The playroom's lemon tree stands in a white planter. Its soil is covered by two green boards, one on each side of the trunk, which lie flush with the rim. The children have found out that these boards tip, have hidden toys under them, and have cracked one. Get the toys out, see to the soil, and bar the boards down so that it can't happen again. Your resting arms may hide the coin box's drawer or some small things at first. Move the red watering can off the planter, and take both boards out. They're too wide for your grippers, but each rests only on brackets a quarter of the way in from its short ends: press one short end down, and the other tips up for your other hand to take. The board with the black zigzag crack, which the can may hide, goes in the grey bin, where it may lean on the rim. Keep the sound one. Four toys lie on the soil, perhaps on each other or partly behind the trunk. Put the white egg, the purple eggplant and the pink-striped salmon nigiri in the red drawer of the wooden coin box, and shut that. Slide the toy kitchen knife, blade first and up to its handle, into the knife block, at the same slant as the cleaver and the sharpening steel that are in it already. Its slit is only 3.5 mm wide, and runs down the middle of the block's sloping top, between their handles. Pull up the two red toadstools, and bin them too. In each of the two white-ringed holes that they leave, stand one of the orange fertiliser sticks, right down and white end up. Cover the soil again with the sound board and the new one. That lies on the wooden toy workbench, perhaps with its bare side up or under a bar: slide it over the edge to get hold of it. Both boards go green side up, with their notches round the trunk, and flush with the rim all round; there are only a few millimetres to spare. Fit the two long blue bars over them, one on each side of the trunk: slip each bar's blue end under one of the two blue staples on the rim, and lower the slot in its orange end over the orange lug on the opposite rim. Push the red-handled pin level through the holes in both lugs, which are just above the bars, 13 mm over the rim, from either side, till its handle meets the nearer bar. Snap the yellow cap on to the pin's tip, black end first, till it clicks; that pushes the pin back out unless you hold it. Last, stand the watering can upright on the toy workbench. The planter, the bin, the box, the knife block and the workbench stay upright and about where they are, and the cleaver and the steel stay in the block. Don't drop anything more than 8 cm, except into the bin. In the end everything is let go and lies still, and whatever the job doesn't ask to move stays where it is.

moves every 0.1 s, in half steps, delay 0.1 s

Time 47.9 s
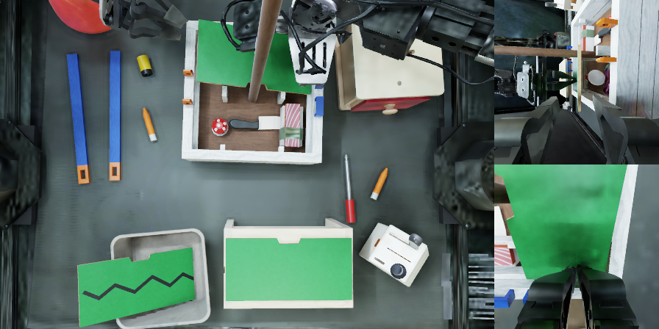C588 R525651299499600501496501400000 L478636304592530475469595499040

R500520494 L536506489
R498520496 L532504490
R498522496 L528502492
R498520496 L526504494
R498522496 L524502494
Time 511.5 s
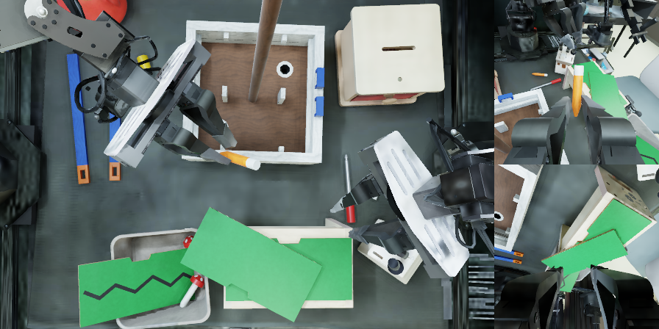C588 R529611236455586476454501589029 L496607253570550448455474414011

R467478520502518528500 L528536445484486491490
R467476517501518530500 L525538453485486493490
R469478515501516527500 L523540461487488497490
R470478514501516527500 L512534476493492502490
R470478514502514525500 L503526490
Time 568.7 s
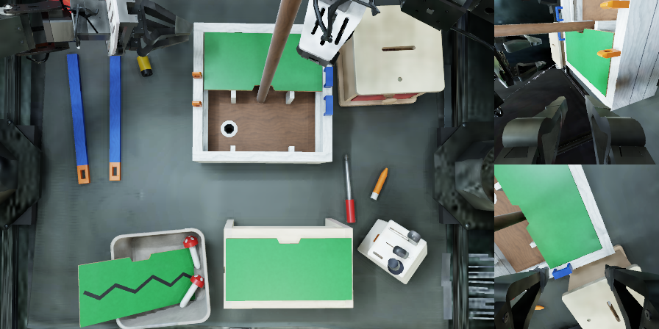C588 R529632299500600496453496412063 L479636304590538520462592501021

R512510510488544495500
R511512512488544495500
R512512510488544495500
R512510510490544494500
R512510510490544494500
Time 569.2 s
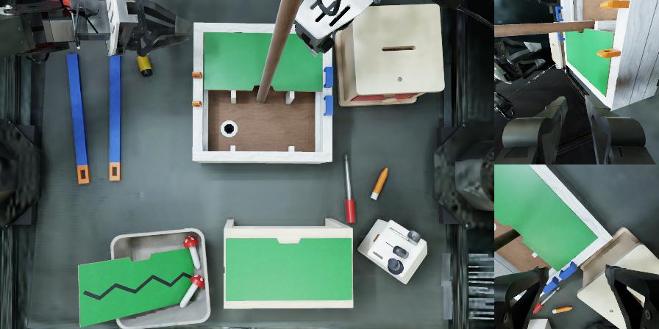C588 R531632300498599489426491434063 L479636304590538520462592501021

R511512509488544495500
R511512509490544497500
R513512509488544495500
R515514507488544495500
R520516496488544495500
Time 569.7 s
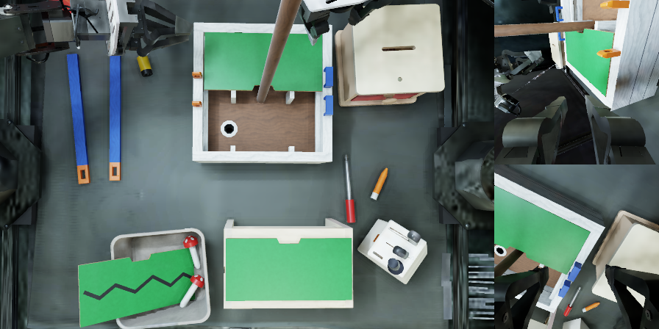C588 R531631303494599484407489464063 L479636304590538520462592501021

R522516487487544494500
R523512470488542495500
R527512460488542495500
R531512442490544497500
R533514428490544497500
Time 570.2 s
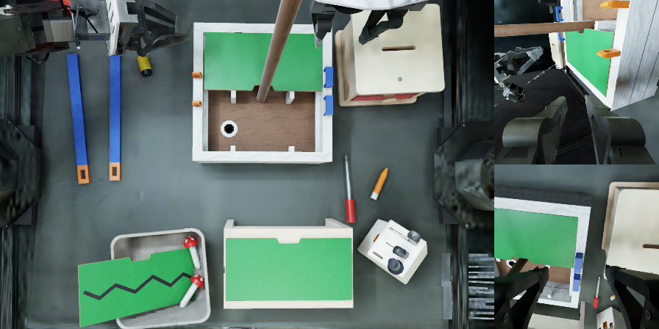C588 R535632298490597479401489499063 L479636304590538520462592501021

R531514418491538495500
R529516414491532495500
R526516420491526495500
R528518421491526495500
R531520418491528495500
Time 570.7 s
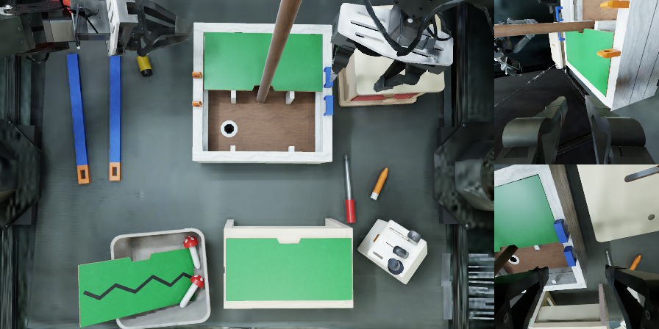C588 R540632283484596478405491529063 L479636304590538520462592501021

R528520421491526495500
R528518421491526495500
R529520420490526494500
R529522423491524492500
R531524421491524492500
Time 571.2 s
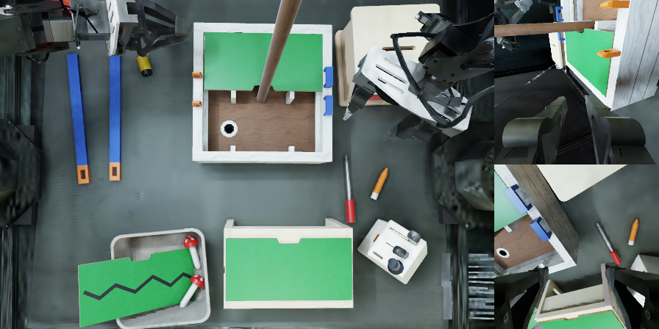C588 R545632267478595477414493551063 L479636304590538520462592501021

R531524418491528492500
R528522424492526493500
R528536427492522493500
R530550428494522492500
R524568450495516490500
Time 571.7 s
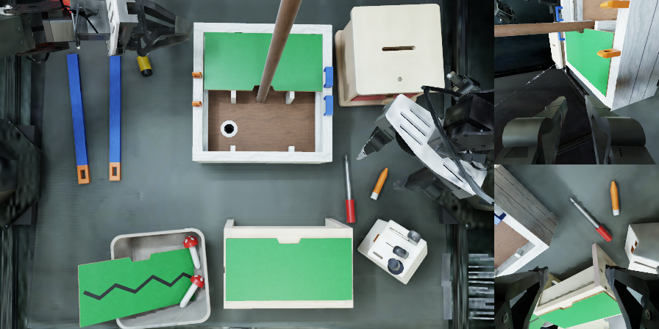C588 R550634250473593477428496569063 L479636304590538520462592501021

R519578472497506492500
R513586490499502492500
R512590495498500490500
R514590496498498490500
R514588496498498490500
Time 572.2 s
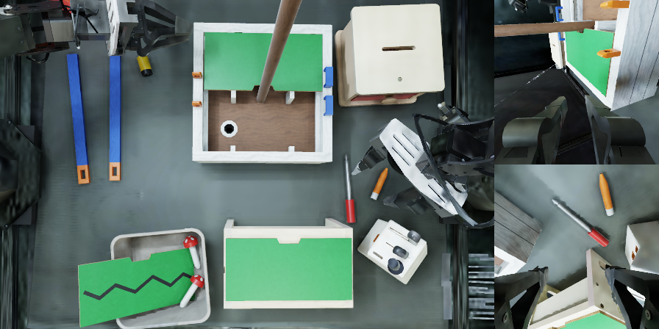C588 R551646245471593477432497573063 L479636304590538520462592501021

R515582497499500489500
R517576499501500490500
R518566497499498492500
R520560496499496492500
R520554496498498490500
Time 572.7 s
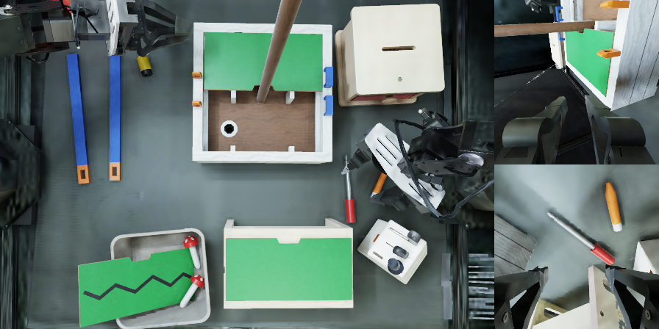C588 R550658246471593478432496573063 L479636304590538520462592501021

R521550494499498489500
R520544496498498490500
R521542494499496492500
R522540495498498490500
R524536497499498489500
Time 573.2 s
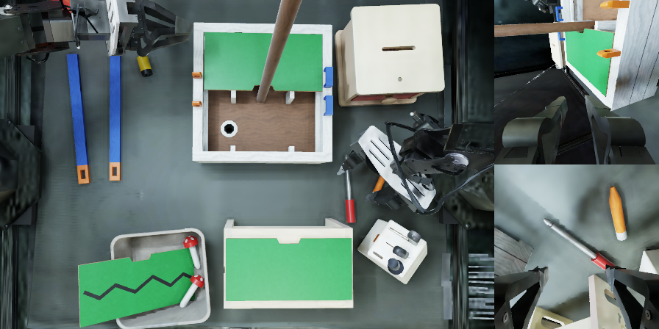C588 R550663245471593477432497573063 L479636304590538520462592501021

R522534495499498489500
R522534495499498492500
R522534495499498492500
R525534495498498490500
R525532495499496489500
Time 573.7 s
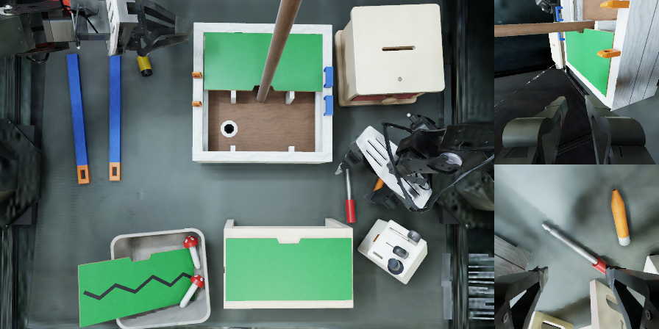C588 R550665246471593477432497574063 L479636304590538520462592501021

R524528497501498490500
R522524495499498492500
R525524495498498490500
R525522495498498490500
R525522495499496489500
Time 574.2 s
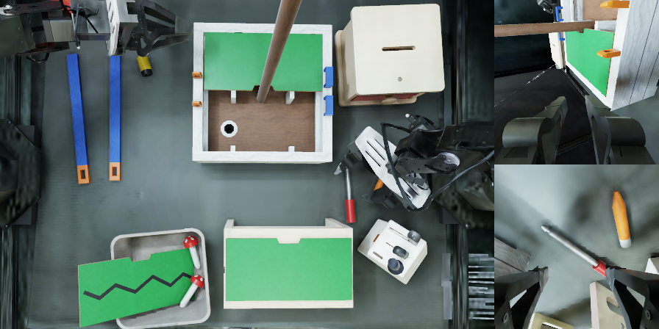C588 R549666246471593477432497574063 L479636304590538520462592501021

R525522495499496489500
R522522495498498490500
R522522495499498492500
R524522497501498490500
R521522497501498490500
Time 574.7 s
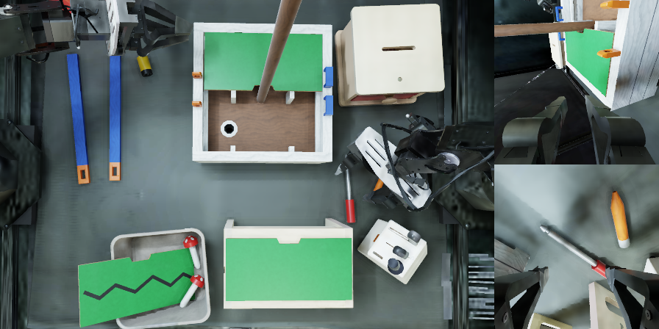C588 R550666245471593477432497573063 L479636304590538520462592501021

R522522495499498492500
R524522494498498490500
R522522495498498490500
R522522495498496490500
R522522495499496492500
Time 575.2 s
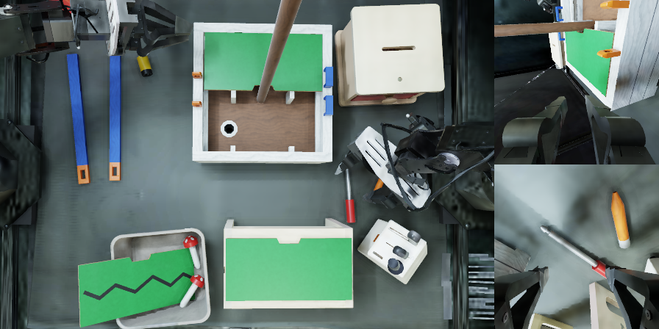C588 R550666245471593477432497573063 L479636304590538520462592501021

R522522495499498492500
R522520495499498492500
R524522497501498490500
R527526497498498490500
R532528493498498490500
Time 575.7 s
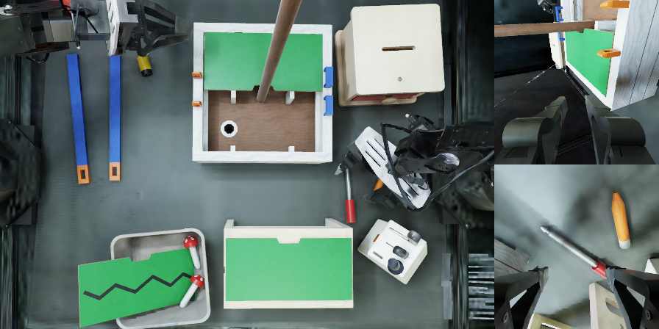C588 R550667245471593477432497573063 L479636304590538520462592501021

R535532493498498490500
R536534494501498490500
R538534493501498490500
R534530495499498492500
R529526493498498490500
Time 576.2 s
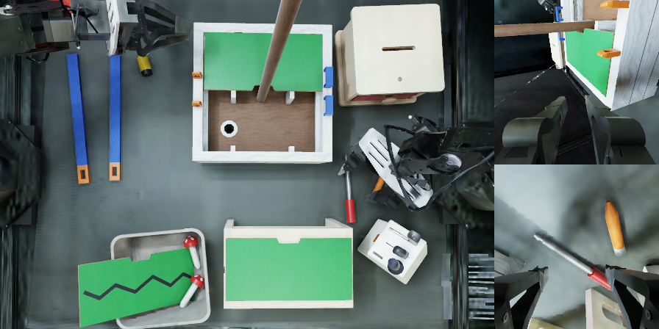C588 R552669245471593478432497573063 L479636304590538520462592501021

R526522494498498490500
R527522497499498489500
R525522495499498489500
R525522495498498490500
R525522495498498490500
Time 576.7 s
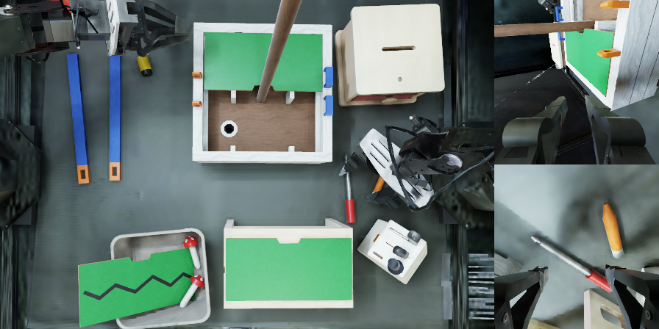C588 R552669245471593477432497573063 L479636304590538520462592501021

R525522495499498489500
R526522494499496489500
R525522495499496489500
R525522495498498490500
R524522497499498492500
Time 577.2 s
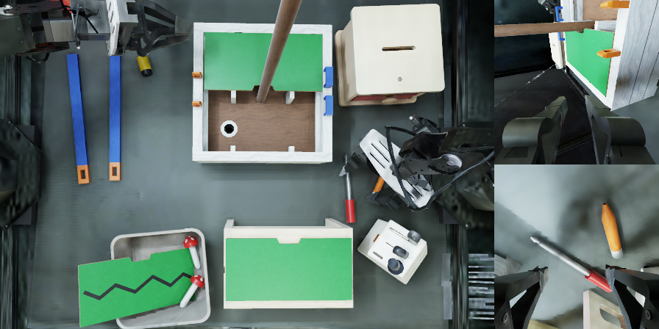C588 R553669245471593477432497573063 L479636304590538520462592501021

R522520495499498492500
R524522497499498492500
R525522495498498490500
R525522495499498489500
R525522495499498489500
